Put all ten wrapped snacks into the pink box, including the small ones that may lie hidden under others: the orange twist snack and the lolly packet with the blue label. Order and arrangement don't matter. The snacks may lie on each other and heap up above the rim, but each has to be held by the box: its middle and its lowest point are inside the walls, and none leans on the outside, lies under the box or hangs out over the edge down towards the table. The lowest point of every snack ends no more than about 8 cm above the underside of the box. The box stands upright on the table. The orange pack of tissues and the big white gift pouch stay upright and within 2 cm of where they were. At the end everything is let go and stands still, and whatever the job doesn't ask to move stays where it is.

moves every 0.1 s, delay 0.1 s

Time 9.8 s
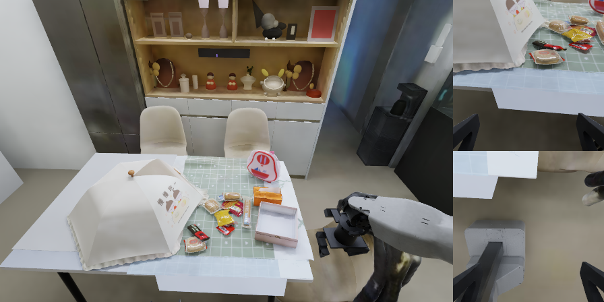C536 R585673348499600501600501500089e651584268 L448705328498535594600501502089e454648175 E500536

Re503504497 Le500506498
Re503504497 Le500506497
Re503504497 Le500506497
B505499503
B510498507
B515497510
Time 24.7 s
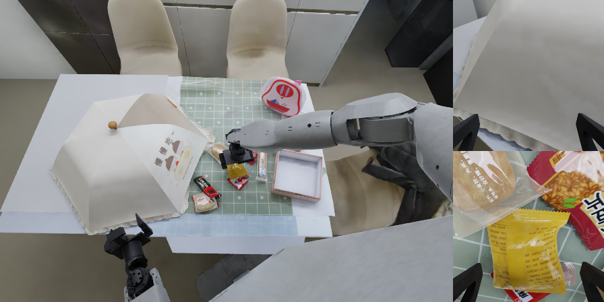C564 R513728340500600500596500526089e599613315 L415697275449535578584500555089e501640148 E468564

R497510499e494509492
R497508500500498500500e495508492
R500507496
R501507495
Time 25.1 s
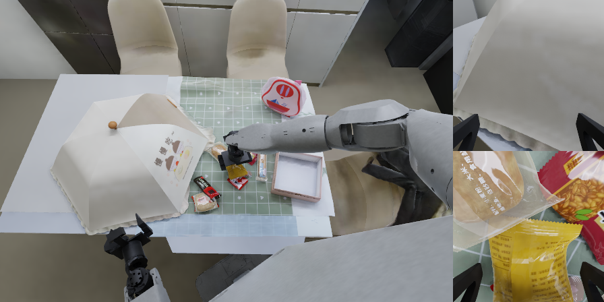C564 R511732340499600500596501529089e596616313 L415697275449535578584500555089e501640148 E468564

R500506498
R499505500
R499504499
R500503498
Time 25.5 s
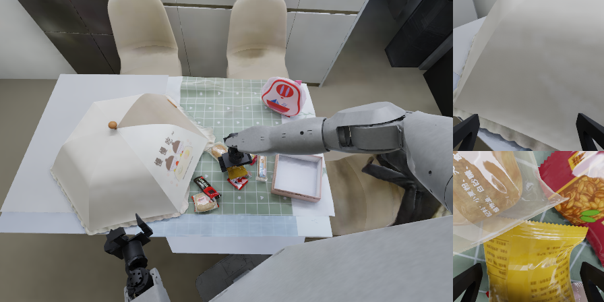C564 R512735340499600500596501530089e595617312 L415697275449535578584500555089e501640148 E468564

R500502498500499500460
R500500498500499500460e501503495
R500499498500500500460e501502496
R501501496499500500460
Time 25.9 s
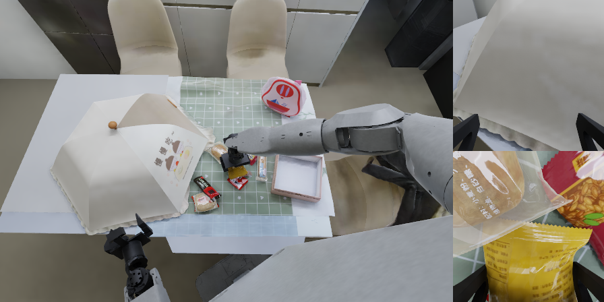C564 R511735340499600500595501530073e595617312 L415697275449535578584500555089e501640148 E468564

R501500498499500500460
R500498500500500500460
hold
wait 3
R503478492
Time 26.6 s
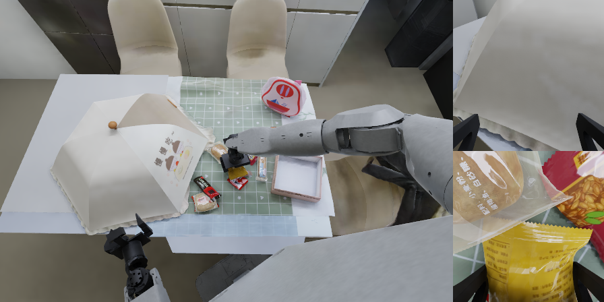C564 R511736340499600500595501530073e596617311 L415697275449535578584500555089e501640148 E468564

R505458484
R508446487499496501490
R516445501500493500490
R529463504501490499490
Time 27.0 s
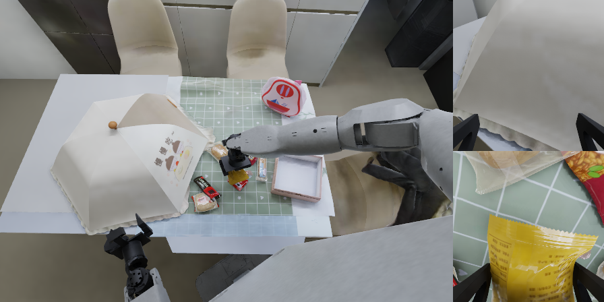C564 R512722331499600497594502535062e604613313 L415697275449535578584500555089e501640148 E468564

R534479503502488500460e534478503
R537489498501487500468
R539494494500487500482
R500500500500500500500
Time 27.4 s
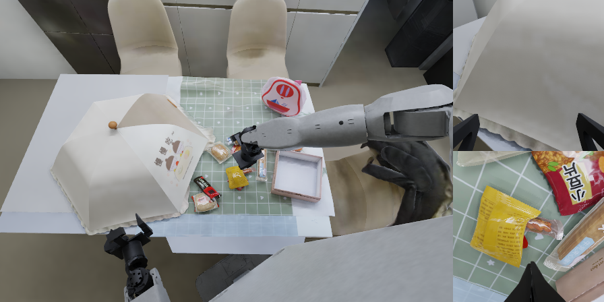C564 R525713333499600499586501551000e616605315 L415697275449535578584500555089e501640148 E468564

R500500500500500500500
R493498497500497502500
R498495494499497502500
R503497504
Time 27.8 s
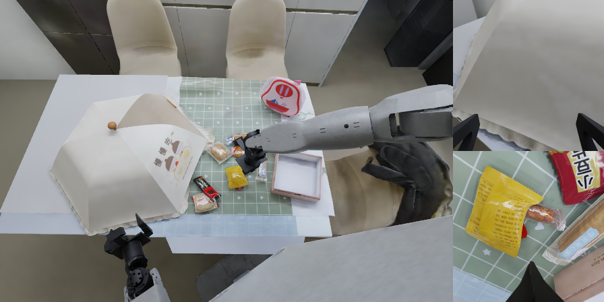C564 R525714329498600497584503554000e618604314 L415697275449535578584500555089e501640148 E468564

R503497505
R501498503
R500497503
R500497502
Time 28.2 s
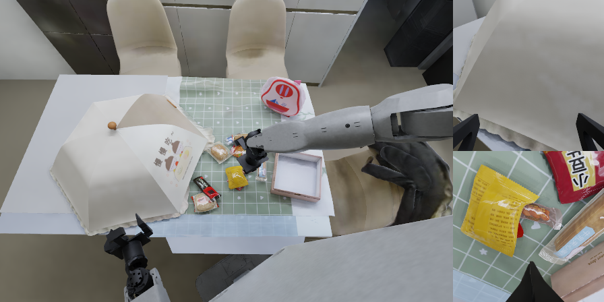C564 R527714329498600498585503553000e618604314 L415697275449535578584500555089e501640148 E468564

R492499500500507500540
R483500498500513499540
R477501497501516500540
R472501491500515501540
R477505487499515500540
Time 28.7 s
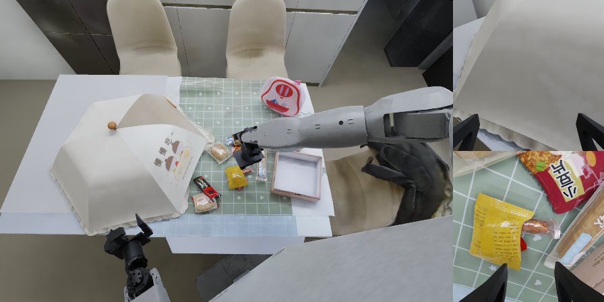C564 R522713333499600501593500537050e615607314 L415697275449535578584500555089e501640148 E468564

R479506490499515500532
R486519494499510500516
R492528496499505500505
R497525497
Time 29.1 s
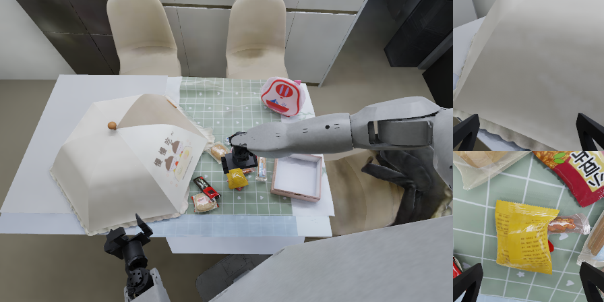C564 R515718331499600500598501520088e609612312 L415697275449535578584500555089e501640148 E468564

R499522494
R499519497
R498517498
R499515497
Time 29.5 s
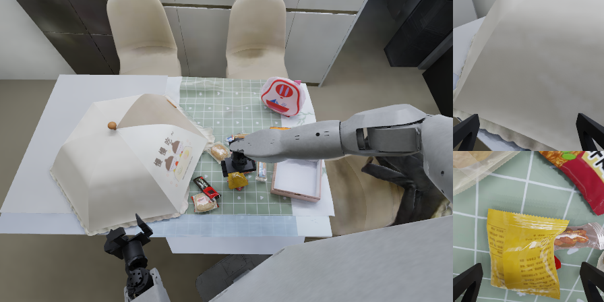C564 R515727331500600500598500519088e605616310 L415697275449535578584500555089e501640148 E468564

R499512496
R499510496
R499507497
R499506498
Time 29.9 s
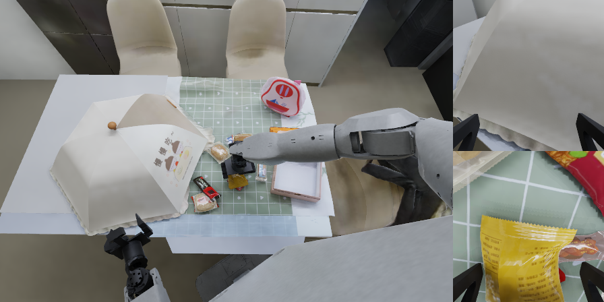C564 R514732330500600500598500519088e602618309 L415697275449535578584500555089e501640148 E468564

R499507497e498506493
R499507497e498506492
R500506494
R500505495
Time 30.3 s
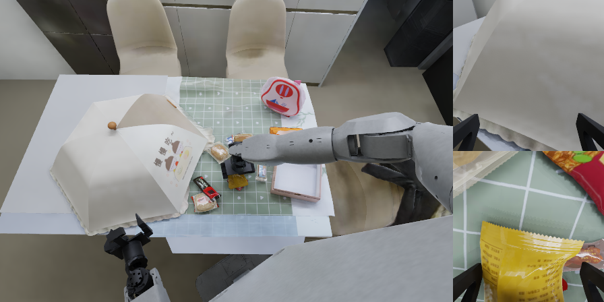C564 R514734331500600501598500519089e601620307 L415697275449535578584500555089e501640148 E468564

R500504495500501501460
R500504495500501501460
R498504493499500502460
R499506489498500502460e500502496
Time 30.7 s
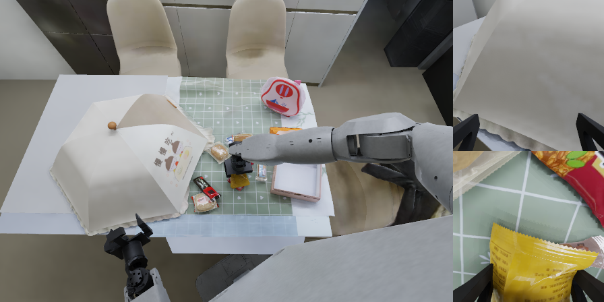C564 R515734332501600501598499519065e601620307 L415697275449535578584500555089e501640148 E468564

R499503491499500501460
R499503492499500501460
R499503492
R499503492
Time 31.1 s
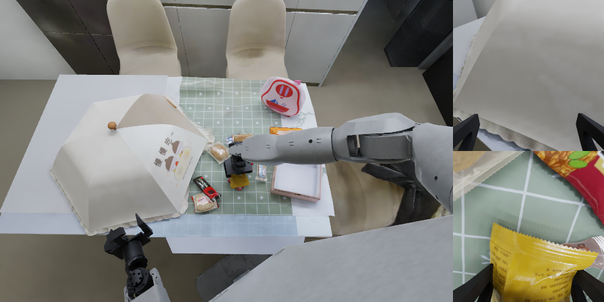C564 R515734332501600502598499519065e601620307 L415697275449535578584500555089e501640148 E468564

R499503492
R499503492
R499503492
R499503492
R499503492
R499503492
R499503492498500501526
R499503492498500501526
R499503492499500501522
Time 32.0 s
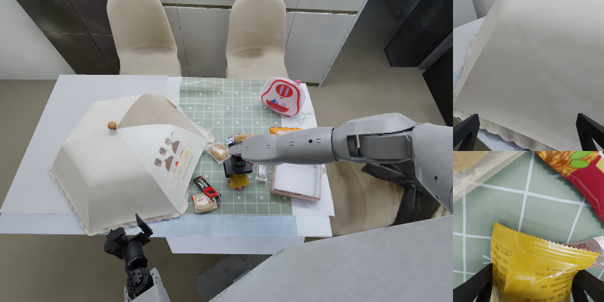C564 R513734332499600501598501519075e601620307 L415697275449535578584500555089e501640148 E468564

R505504494499500499505
R505504493
R504503494
R504503494
R505503494
R504503494
R504503494
R504503494
R504503495
R504503494
R504503494
R504503495
R505500494499502499500
R506496493499504499500
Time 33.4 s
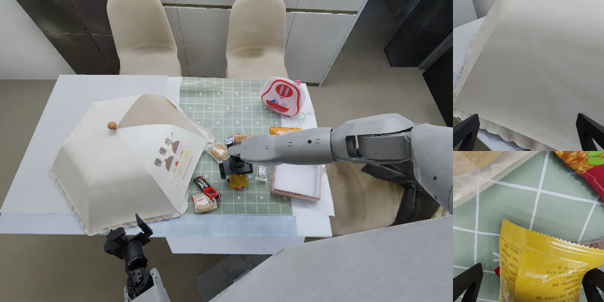C564 R512734331498600501598502519088e601620307 L415697275449535578584500555089e501640148 E468564

R506497492499505500500
R508498495500506500500
R504497499500504500500
R500500500500503500500
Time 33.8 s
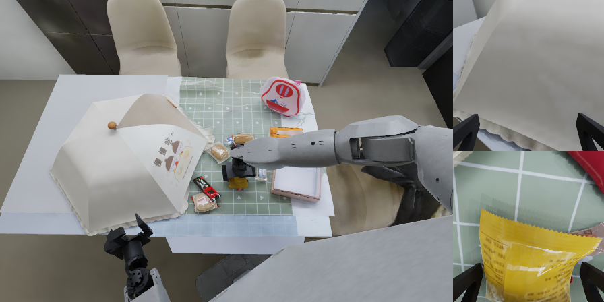C564 R515735328500600500599500513088e603621305 L415697275449535578584500555089e501640148 E468564

R498502501500503500500
R498502500500503501500
hold
R498499500e500503495
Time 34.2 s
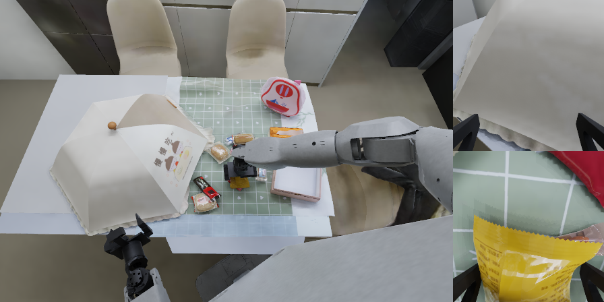C564 R517736329500600500600500509088e603621305 L415697275449535578584500555089e501640148 E468564

R497497501e499502496
R498498499
R498498498
R498498499
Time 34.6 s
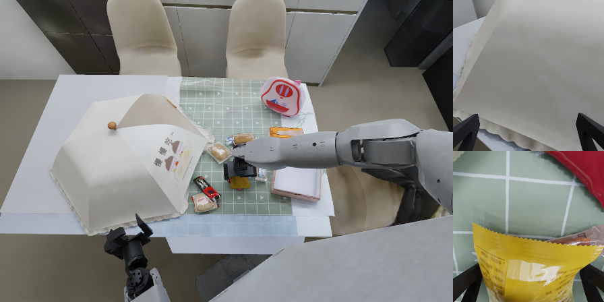C564 R517736329499600500600501508088e604622304 L415697275449535578584500555089e501640148 E468564

R498498501
R498498501
R498498500
R499498500
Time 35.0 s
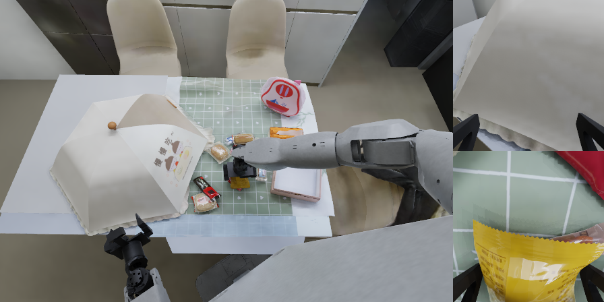C564 R516736328499600500600501508088e604622304 L415697275449535578584500555089e501640148 E468564

hold
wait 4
R500499500500500500460
R501499500500500500460
R500498500500500500460
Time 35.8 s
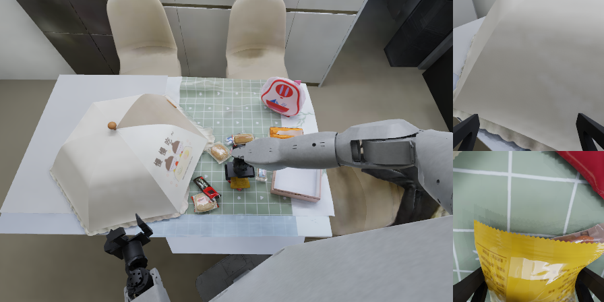C564 R516736328499600500600501508073e603622304 L415697275449535578584500555089e501640148 E468564

R500498500500500499460
R500499500500500500460
R500499500500500500460
hold
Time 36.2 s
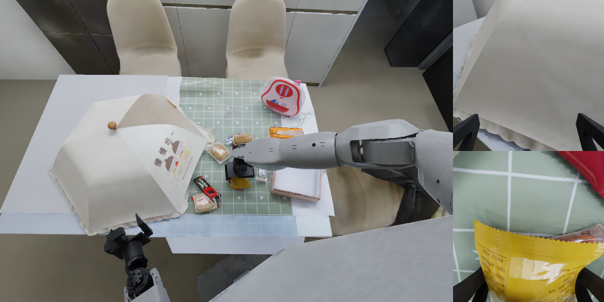C564 R516736328499600500600501508072e604621304 L415697275449535578584500555089e501640148 E468564

hold
hold
hold
hold
R499498500
R499498500
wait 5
R500476500
R500454500
R502447500500494501490
R513452506501489500490
R525465508501486500490
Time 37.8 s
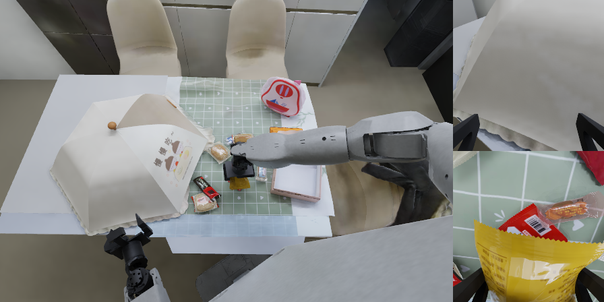C564 R515722324499600498599501515072e610616307 L415697275449535578584500555089e501640148 E468564

R532475509501485500490
R525486506501490500490
R530496498501489499490
R535499496501485500490
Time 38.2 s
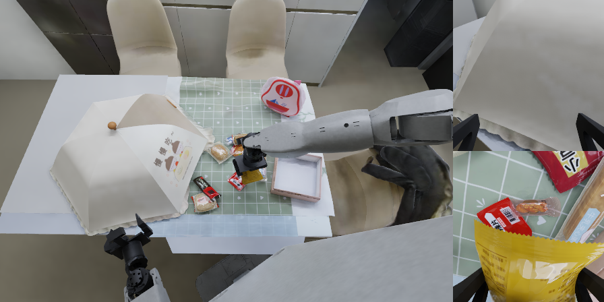C564 R526713328500600500595500532072e619606313 L415697275449535578584500555089e501640148 E468564

R526498495499489500490
R529497499500490499490
R534497500501487499490
R529498498500490499490
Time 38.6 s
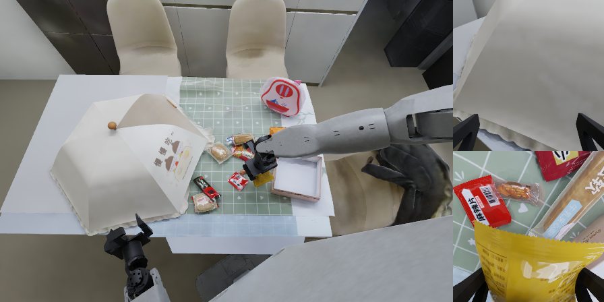C564 R536714325499600500587501550072e626601312 L415697275448535578584500555089e501640148 E468564

R532498499500489499490
R533497499500486500490e520478500
R528498497500490500490
R529497499500490499490
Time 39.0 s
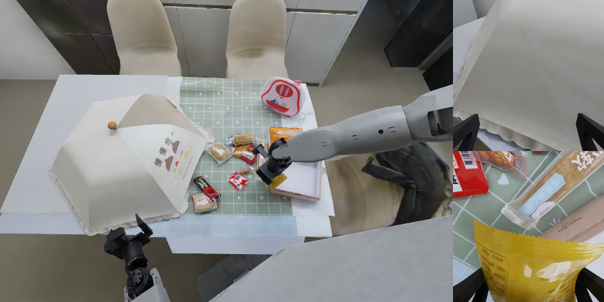C564 R549715322500600499576501565072e634595311 L415697275449535578584500555089e501640148 E468564

R531495503501486500490
R525496500500489500490
R532497499500490499490
R534497498501486500490
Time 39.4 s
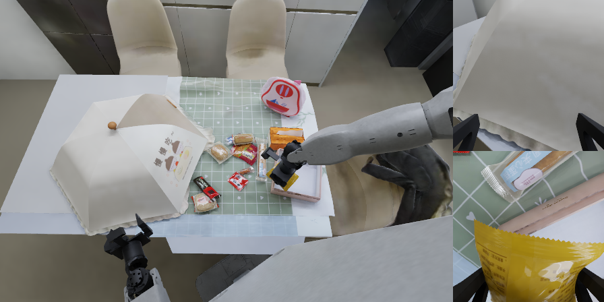C564 R560714321500600499564501577072e640588310 L415697275449535578584500555089e501640148 E468564

R526497499501490500490
R530497499500490499490
R533497499500486499490e519485489
R527496501501490499490e516489489
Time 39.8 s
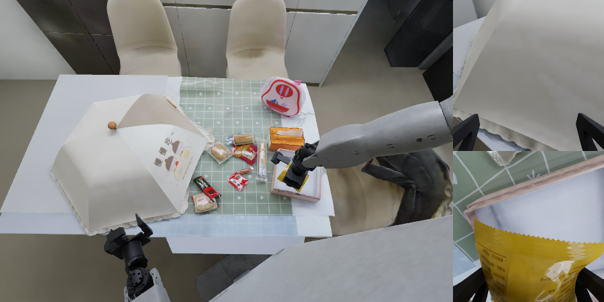C564 R569714320499600499549501587072e646583309 L415697275449535578584500555089e501640148 E468564

R532503497500489499490
R539511487498485498490
R529507493499490499490
R517515502501494499490
